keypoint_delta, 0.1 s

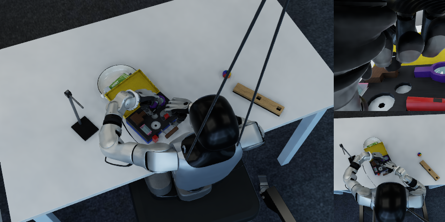R 7 1207 668, -47 73 -50, -85 -21 49, 27, tips -40 74 129, -38 114 129, -32 75 77, -47 78 73, -57 80 60. L -48 1216 719, 36 85 -38, 63 8 77, 22, tips 14 79 130, 11 114 130, 14 82 77, 29 84 75, 42 84 66. Camera 1305, 0 86 51, 100 0 0

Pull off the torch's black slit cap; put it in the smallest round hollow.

R499501490505494490495487487t500501500i500500500l500500500 L504512506480500485508504519t500500500i500500500l500500500
